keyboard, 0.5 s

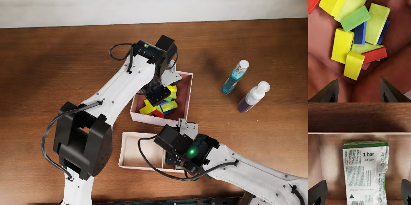R 89 732 114, 2 98 18, 100 -1 -6, 75. L -4 688 291, 5 100 -2, 61 -5 -79, 44. Camera 794, -1 93 37, 100 1 0

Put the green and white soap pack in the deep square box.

R> x1 L> a5 f30 w1 k10 e14 j6 x1
